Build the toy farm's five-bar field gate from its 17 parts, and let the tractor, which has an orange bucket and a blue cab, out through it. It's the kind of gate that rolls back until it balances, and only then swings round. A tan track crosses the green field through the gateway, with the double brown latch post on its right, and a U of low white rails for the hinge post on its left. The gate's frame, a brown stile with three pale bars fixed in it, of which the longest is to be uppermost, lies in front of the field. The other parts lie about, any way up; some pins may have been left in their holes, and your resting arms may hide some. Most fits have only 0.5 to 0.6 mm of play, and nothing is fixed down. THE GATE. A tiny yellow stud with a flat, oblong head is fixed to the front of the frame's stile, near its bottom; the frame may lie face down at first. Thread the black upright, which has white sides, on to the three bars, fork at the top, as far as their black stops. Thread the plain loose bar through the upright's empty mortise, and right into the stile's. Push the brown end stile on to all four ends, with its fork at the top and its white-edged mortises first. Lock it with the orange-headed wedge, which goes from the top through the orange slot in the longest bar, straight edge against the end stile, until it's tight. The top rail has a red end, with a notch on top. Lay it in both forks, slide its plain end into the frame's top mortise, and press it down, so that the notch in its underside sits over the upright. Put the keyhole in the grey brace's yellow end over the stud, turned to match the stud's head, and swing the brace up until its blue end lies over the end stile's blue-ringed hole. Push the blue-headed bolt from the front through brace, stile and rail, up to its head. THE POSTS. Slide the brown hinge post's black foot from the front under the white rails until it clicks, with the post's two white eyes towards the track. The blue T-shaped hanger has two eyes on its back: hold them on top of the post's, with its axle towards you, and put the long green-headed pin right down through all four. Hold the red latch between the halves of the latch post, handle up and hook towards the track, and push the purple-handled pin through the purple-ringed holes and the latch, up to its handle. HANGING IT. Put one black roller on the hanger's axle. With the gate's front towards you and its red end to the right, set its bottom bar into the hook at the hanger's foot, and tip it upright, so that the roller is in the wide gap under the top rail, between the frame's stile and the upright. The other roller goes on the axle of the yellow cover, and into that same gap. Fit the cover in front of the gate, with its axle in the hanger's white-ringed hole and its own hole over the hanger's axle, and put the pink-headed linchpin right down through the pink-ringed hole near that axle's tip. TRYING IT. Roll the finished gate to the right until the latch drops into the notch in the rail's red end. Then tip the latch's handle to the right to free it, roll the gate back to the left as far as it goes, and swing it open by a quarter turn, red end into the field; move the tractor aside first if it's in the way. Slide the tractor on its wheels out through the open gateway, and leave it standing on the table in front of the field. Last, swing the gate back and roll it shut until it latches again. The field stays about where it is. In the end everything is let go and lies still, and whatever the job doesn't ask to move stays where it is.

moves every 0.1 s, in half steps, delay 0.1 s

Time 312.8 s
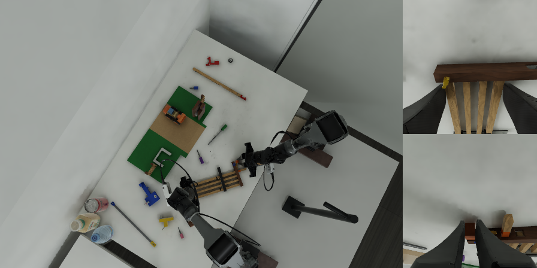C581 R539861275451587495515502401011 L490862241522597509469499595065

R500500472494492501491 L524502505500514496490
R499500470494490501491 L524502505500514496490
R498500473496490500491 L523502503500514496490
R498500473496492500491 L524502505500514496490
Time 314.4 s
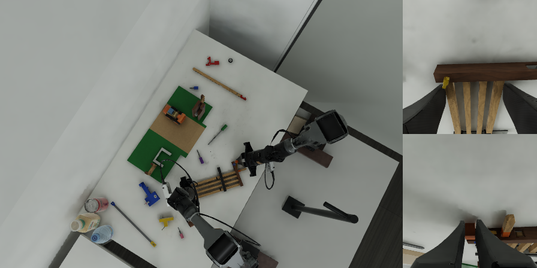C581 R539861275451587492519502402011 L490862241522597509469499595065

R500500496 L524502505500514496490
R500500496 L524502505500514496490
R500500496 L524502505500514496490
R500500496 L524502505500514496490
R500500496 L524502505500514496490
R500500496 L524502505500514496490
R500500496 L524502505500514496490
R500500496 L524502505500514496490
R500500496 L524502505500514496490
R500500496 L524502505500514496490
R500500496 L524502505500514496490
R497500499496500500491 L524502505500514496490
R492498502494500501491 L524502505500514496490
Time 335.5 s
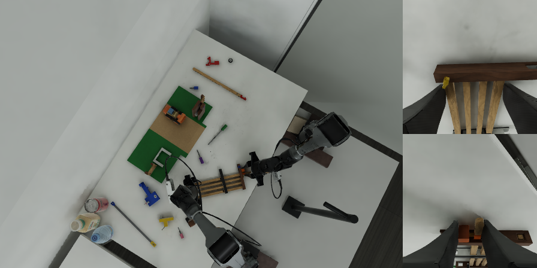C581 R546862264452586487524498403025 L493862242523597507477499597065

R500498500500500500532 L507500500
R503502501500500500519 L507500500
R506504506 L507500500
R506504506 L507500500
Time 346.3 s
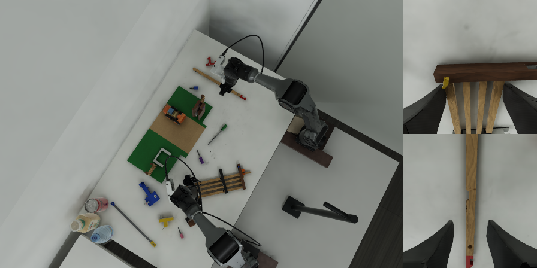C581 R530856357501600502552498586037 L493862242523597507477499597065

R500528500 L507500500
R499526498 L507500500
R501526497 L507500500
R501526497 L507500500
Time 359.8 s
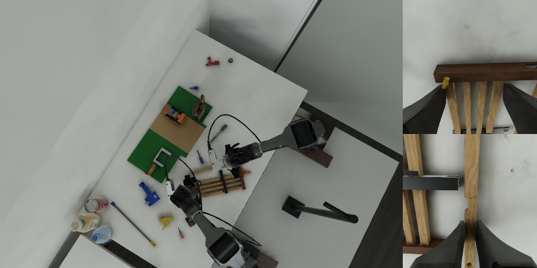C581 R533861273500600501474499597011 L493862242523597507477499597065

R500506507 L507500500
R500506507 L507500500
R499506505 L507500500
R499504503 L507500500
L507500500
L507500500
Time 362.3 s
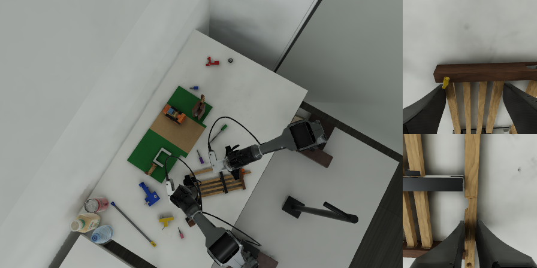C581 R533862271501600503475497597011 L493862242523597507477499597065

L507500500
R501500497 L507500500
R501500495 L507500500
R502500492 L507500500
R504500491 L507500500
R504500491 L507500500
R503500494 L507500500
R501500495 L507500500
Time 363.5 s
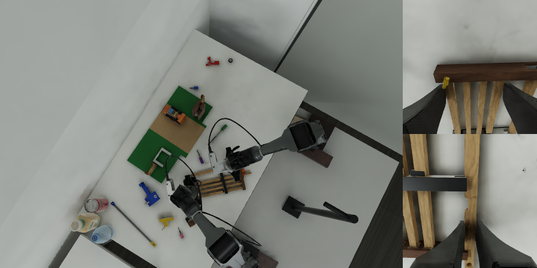C581 R534862270501600503474497597011 L493862242523597507477498597065

L507500500
L507500500
L507500500
L507500500
L507500500
L507500500
R501500497 L507500500
R500500496 L507500500
R500500493 L507500500
R502500492 L505500501
R500500493 L507500500
R500500496 L507500500
L507500500
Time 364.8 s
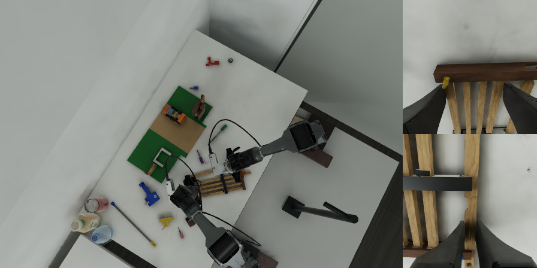C581 R534862269501600503474497597011 L493862242523597507477498597065

L507500500
L507500500
L507500500
L507500500
L507500500
L505500501
L507500500
L507500500
L507500500
L507500500
R504500495498502497490 L507500500
R508500490496502493490 L507500500
R508500493497502495490 L507500500
R508500498 L505500501
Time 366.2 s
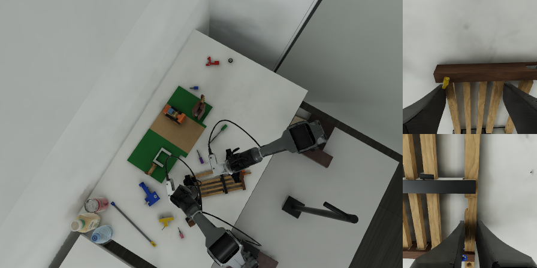C581 R534862268501600502475499597011 L493862242523597507477498597065

R507500500 L507500500
R505500501 L507500500
R505500501 L507500500
R505500501 L507500500
R505500501 L505500501
R505500501 L505500501
R504500502 L505500501
R504500502 L507500500
L507500500
L505500501
L507500500
R499498503501498502490 L505500501
R495494503503496505490 L505500501
R495494503504496507490 L507500500
R495494503502496508490 L507500500
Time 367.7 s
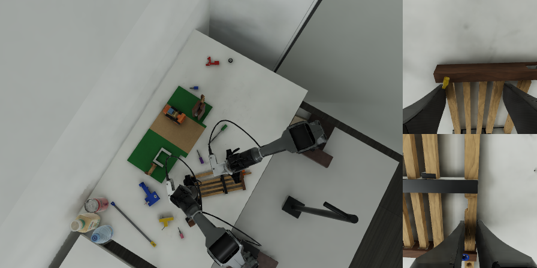C581 R534862267502600501476499597011 L493862242523597507478498597065

R495494503502498508490 L507500500
R494496501502498508490 L507500500
R492496502501498506490 L507500500
R491496501501498506490 L505500501
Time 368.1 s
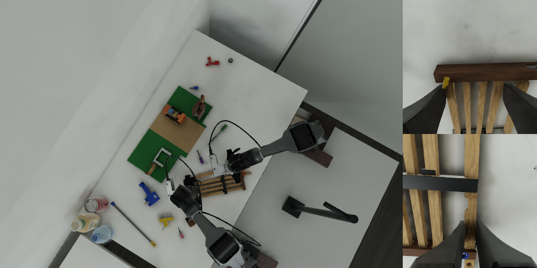C581 R535862268502600503475498597011 L493862242523597507478498597065

R491496501501500506490 L505500501
R491496501 L507500500
R494496501 L507500500
R496498500 L507500500
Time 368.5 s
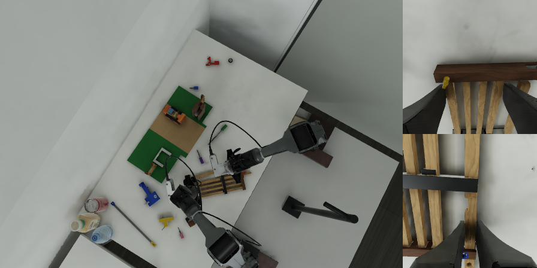C581 R535862268501600503474497597011 L493862242523597507477498597065

R496498500 L507500500
R496498500 L507500500
R496498500 L507500500
R496498498 L507500500
R496498498 L507500500
R496498498 L507500500
R497498499 L507500500
R497498499 L507500500
L507500500
L507500500
R497500499497500499490 L507500500
R496502500498500497490 L507500500
R492502498 L507500500
R486502496 L507500500
R484502496 L507500500
R483502494 L507500500
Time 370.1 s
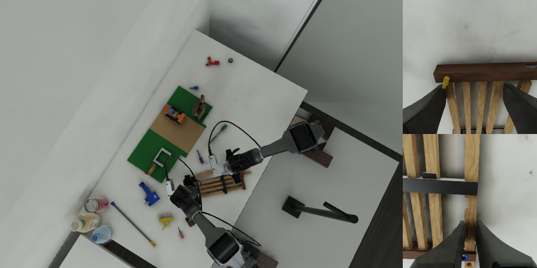C581 R533861268500600504474496597011 L493862242523597507477498597065

R484502496 L507500500
R482502497 L507500500
R486502496 L507500500
R491502496 L507500500
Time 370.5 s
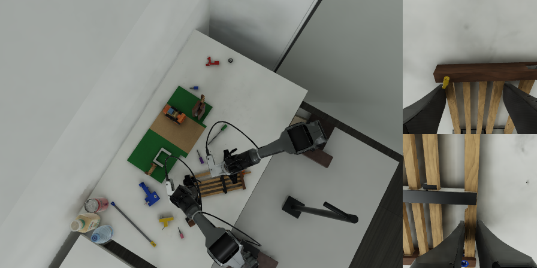C581 R531861268501600504475496597011 L493862242523597507476498597065

R495502496 L507500500
R498502497 L507500500
R498502497 L507500500
R498502497 L507500500
L507500500
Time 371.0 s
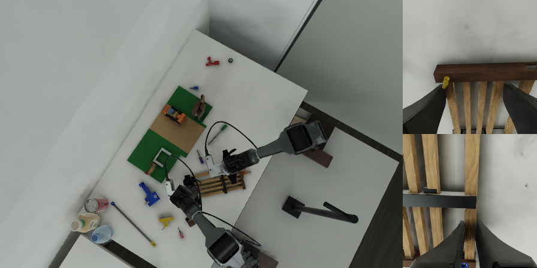C581 R530861267501600504475497597011 L493862242523597507476498597065

L507500500
L507500500
L507500500
L507500500
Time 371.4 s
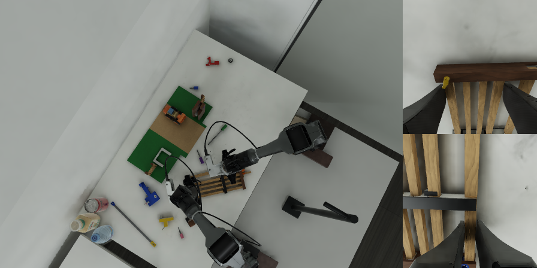C581 R530861267501600503475497597011 L493862242523597507476498597065

L507500500
L507500500
R500502500 L507500500
R497504499 L507500500
L507500500
L507500500
L507500500
L507500500
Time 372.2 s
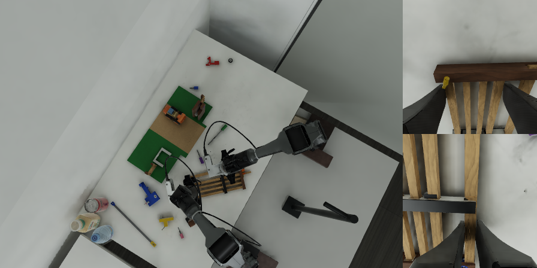C581 R529861267501600503474497597011 L493862242523597507476498597065

L507500500
L507500500
L507500500
L507500500
L507500500
L507500500
L507500500
L507500500
L507500500
L507500500
R503502501 L507500500
R503502501 L507500500
R503502501 L507500500
R503502501 L507500500
L507500500
L507500500
L507500500
L507500500
L507500500
L507500500
L507500500
L507500500
L507500500
L507500500
L507500500
R503500501 L507500500
R503500498 L507500500
R502500496 L507500500
R501498495 L507500500
R502498492 L507500500
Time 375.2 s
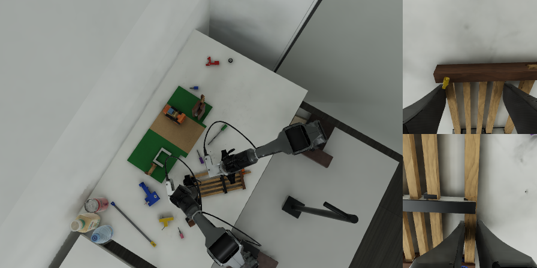C581 R529862267500600503474497597011 L493862242523597507476499597065

R504498491 L507500500
R503498489 L507500500
R503498489 L507500500
R502498492 L507500500
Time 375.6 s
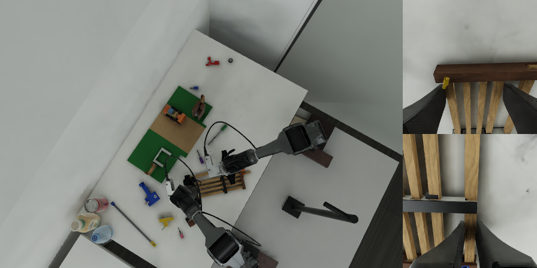C581 R529862267500600503475497597011 L493862242523597507476499597065

R502498492 L507500500
R502498492 L507500500
R502498492 L507500500
R501498495 L507500500
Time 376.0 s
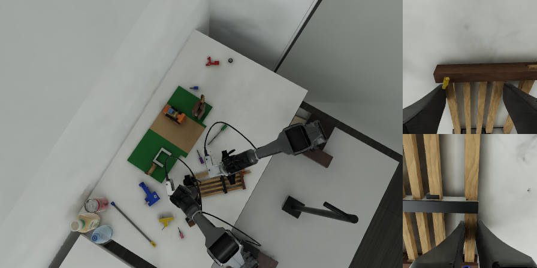C581 R529862266500600503476497597011 L493862242523597507476499597065

R501498495 L507500500
R501498495 L507500500
R500498496 L507500500
R500498496 L507500500
L507500500
L507500500
L507500500
R500500500 L507500500
L507500500
R501500502 L507500500
R504500500 L507500500
R503500498 L507500500
R504500495 L507500500
R504500495 L507500500
R504500495 L507500500
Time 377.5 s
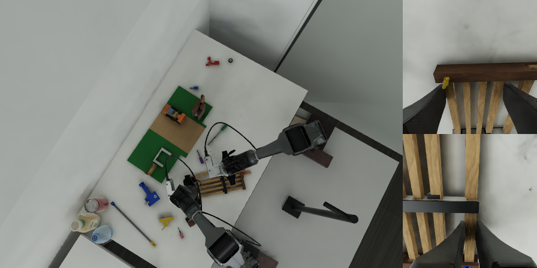C581 R530862266501600503477497597011 L493862242523597507477499597065

R504500495 L507500500
R502500496 L507500500
R503500498 L507500500
R503500498 L505500501
L505500501
L505500501
L505500501
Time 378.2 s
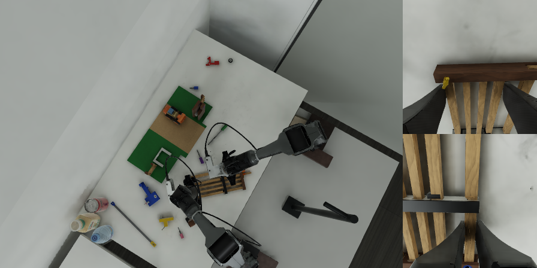C581 R530862266501600503477497597011 L493862242523597507477499597065

L505500501
L505500501
L505500501
L505500501
L505500501
R501500502 L505500501
R498500501 L505500501
R497500499 L505500501
R498500497 L505500501
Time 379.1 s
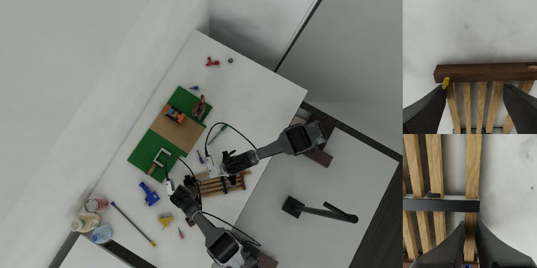C581 R530862266500600503476497597011 L493862242524597507477499597065

R499500494 L505500501
R499500494 L505500501
R499500494 L505500501
R497500495 L505500501
R497500495 L505500501
R497500495 L505500501
R498500497 L505500501
R498500497 L505500501
L505500501
L505500501
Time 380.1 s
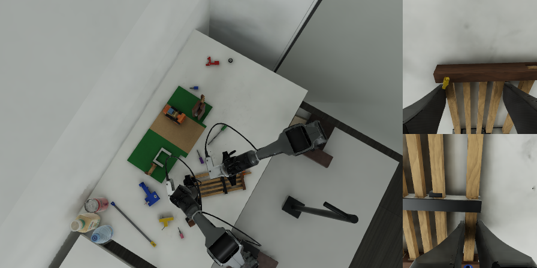C581 R530862266501600503475497597011 L493862242524597507477499597065

L505500501
L505500501
L505500501
L505500501
R497500499 L505500501
R498500501 L505500501
L505500501
L505500501
L505500501
L505500501
L505500501
L505500501
L505500501
L505500501
L505500501
L505500501
L505500501
L505500501
L505500501
R498500501 L505500501
R496500500 L505500501
L505500501
L505500501
L505500501
L505500501
L505500501
L505500501
L505500501
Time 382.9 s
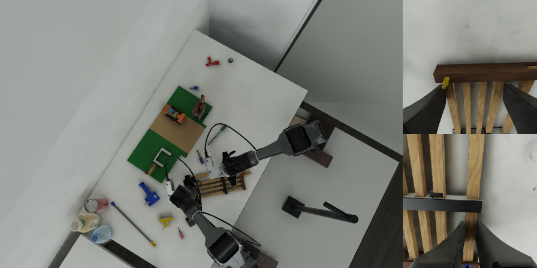C581 R530862265501600503474497597011 L493862242524597507477499597065

L505500501
L505500501
L505500501
L505500501
L505500501
L505500501
R496500500 L505500501
R493500500 L505500501
R493500500 L505500501
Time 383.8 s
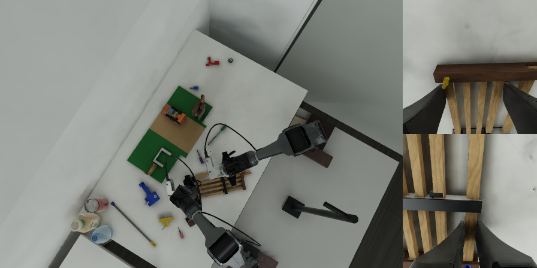C581 R530862265502600504474497597011 L493862242524597507477499597065

R496500500 L505500501
L505500501
L505500501
L505500501
L505500501
L505500501
L505500501
L505500501
L505500501
L505498501
L505500501
L505500501
R498500501498500501514 L505500501
R497500499498500501512 L505500501
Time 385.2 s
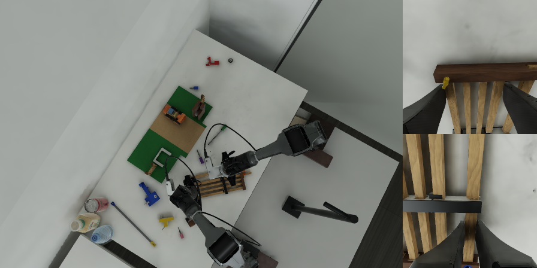C581 R530862265502600503474497597012 L493862242524597507477499597065

R498498501498502501509 L505500501
R506500510501508497500 L505500501
R505500509501510497500 L505500501
R503500510501508497500 L505500501
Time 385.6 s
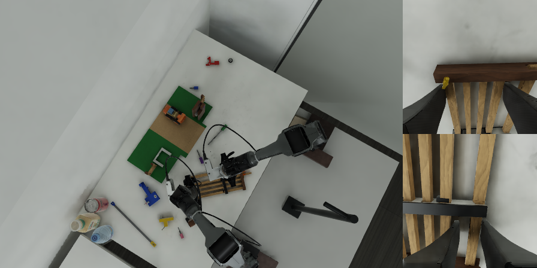C581 R529862264500600502471498596023 L493862242524597507477499597065

R503486510502508499500 L505500501
R505474509502506499500 L505500501
R506462506 L505500501
R504452507 L505500501
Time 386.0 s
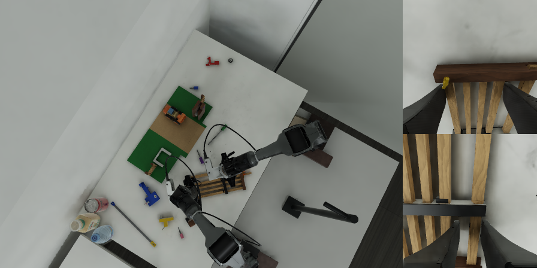C581 R529861264500600502474498597023 L493862242524597507477499597065

R504464507 L505498501
R507480508 L505500501
R508490509 L505500501
R508492509 L505500501
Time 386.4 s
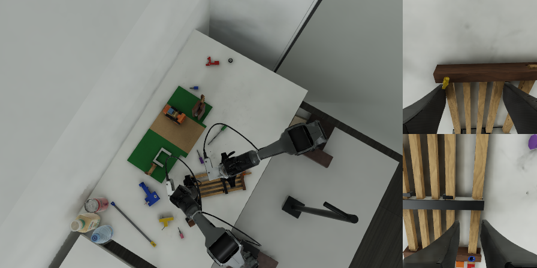C581 R528857263499600501475499597023 L493862242524597507477499597065

R508494509 L505500501
R505494509 L505500501
R503496505 L505500501
R500498504 L505500501
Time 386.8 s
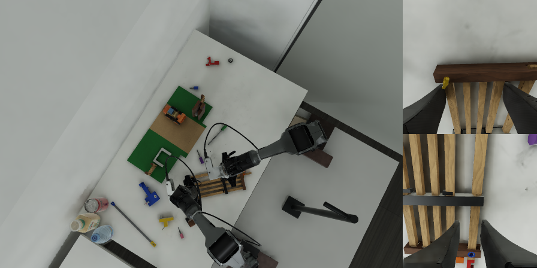C581 R529856264500600501475499597023 L493862242524597507477499597065

R500500504 L505500501
L505500501
L505498501
L505500501
L505500501
L505500501499496498514
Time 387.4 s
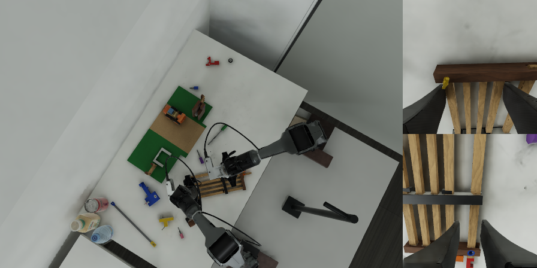C581 R529855264500600502475498597023 L493862242524597507477499597065

L505500501499496498507
L505500501499496498505
L501488506
L501488506
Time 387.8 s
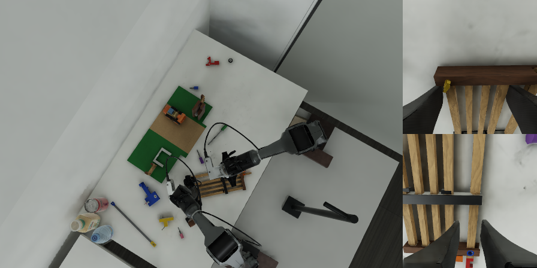C581 R529855264500600502475498597023 L494864242525597506477500597072

L501488506
L500490504
L501480502
L499472498499498498500
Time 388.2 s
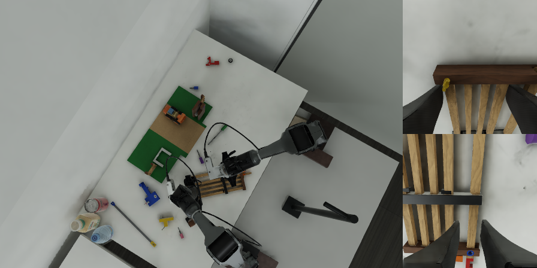C581 R529855264500600502475498597023 L494864242525597506476500597072

L496460498
L492448498
L488456500
L489468497
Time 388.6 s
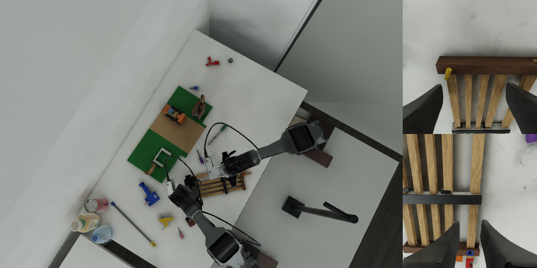C581 R529856264500600502475498597023 L495860242527596505475502597072

L489478497
L489482497
L489482497
L489482497
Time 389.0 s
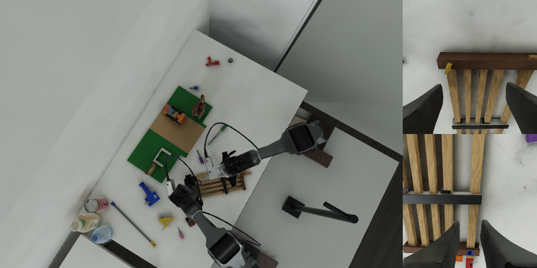C581 R529856264500600502475498597023 L495859242527596505475502597072

L489486497
L492492498
L497496499
hold
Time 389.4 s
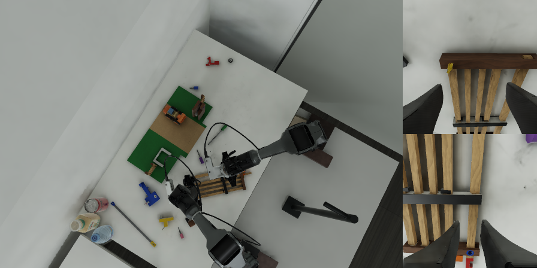C581 R529856264500600502475498597023 L494857242526596505475501597072

hold
hold
L497480502504502502460
L493460504509504504460
L475444501519508512474
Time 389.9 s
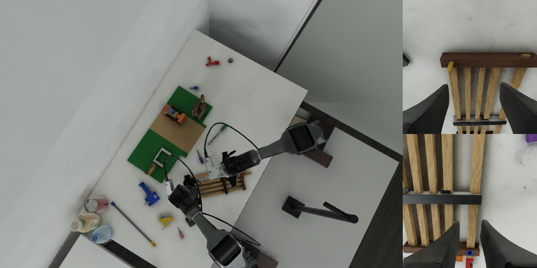C581 R529856264500600502475498597023 L493855242525597506476500597048

L458438499526514520493
L440446493527522526500
L428456491528526528500
L443476498519520521500
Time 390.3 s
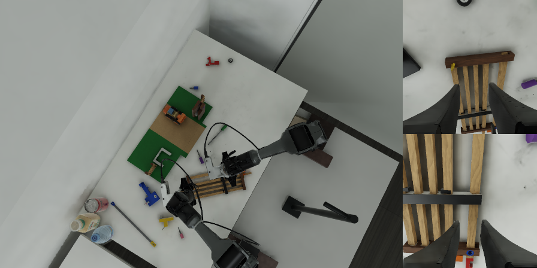C581 R529856264500600502475498597023 L487846240517597515484488598031

L437484495516520523500
L427486490512524525500
L432486491512524525500
L423490483511526526500
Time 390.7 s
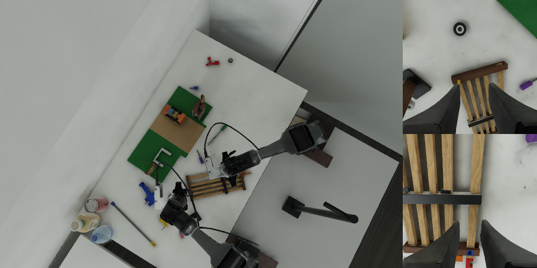C581 R529856264500600502475498597023 L479843237511597520498480598031

L417494477509528527500
L423498480507524524500
L419502476504526526500
L416506471502528527500
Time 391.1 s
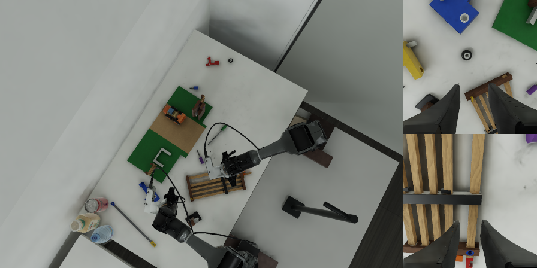C581 R529856264500600502475498597023 L469841232504597522514477596031

L419506473501526525500
L418506467501526525500
L415506462499528526500
L419506464499526526500
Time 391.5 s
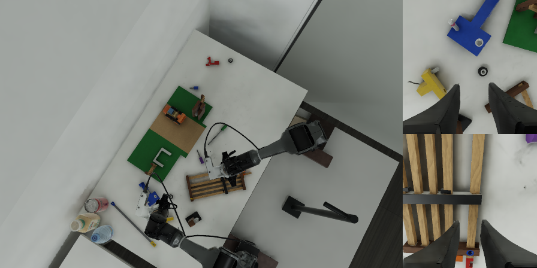C581 R529856264500600502475498597023 L459842226499598521530480593031

L417508458497528527500
L415508455497528527500
L418508455496526525500
L419508450495528526500
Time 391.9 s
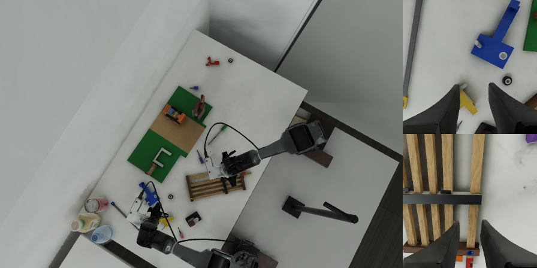C581 R529856264500600502475498597023 L449844218494598520545485588031

L420510447493528527500
L421510449494526525500
L427512455494524525500
L435512461494520522500
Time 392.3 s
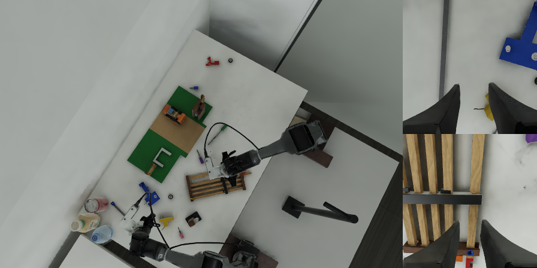C581 R529856264500600502475498597023 L440846209490598518559491581031

L444510468496518521500
L448508475497514518500
L456502484498510517500
L463504496500506516500
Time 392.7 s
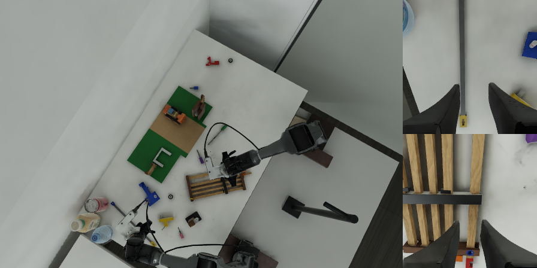C581 R529856264500600502475498597023 L435850204488598516566496575031

L468504505502502515500
L470506508501500513500
L472510512503500512500
L475512512503500512500
